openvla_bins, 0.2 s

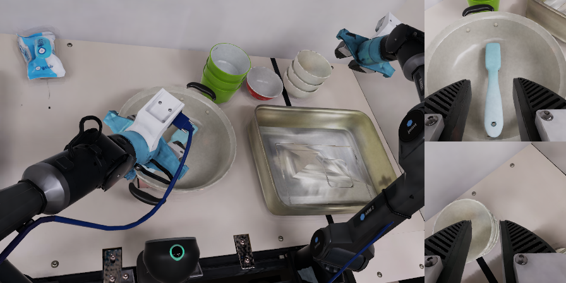R 359 -218 950, -12 -11 99, 81 57 16, 29. L -93 -6 689, 22 -13 97, 79 60 -10, 44. Camera 734, 30 -51 -80

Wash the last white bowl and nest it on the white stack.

126 138 105 133 130 120 81 125 113 119 124 120 123 119
